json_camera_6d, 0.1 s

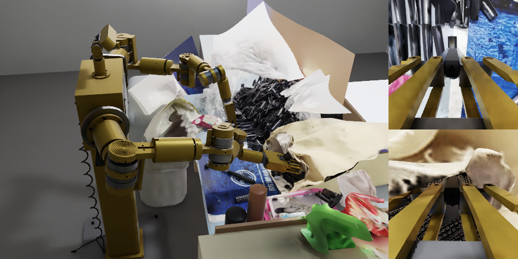R 500 170 1777, 93 21 30, 14 56 -82, 0. L 202 41 2001, 24 78 58, 15 56 -82, 0. Camera 1211, 0 -83 -56
{"right": {"position": [0.500, 0.170, 1.777], "rotation": [0.341, -0.803, -0.489, 0.137, 0.557, -0.819], "gripper": 0.000}, "left": {"position": [0.202, 0.041, 2.001], "rotation": [0.959, -0.282, -0.011, 0.154, 0.557, -0.816], "gripper": 0.000}}

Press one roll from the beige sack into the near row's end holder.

{"right": {"position": [0.528, 0.170, 1.781], "rotation": [0.341, -0.802, -0.490, 0.130, 0.556, -0.821], "gripper": 0.000}, "left": {"position": [0.205, 0.049, 2.006], "rotation": [0.960, -0.279, -0.014, 0.150, 0.558, -0.816], "gripper": 0.000}}
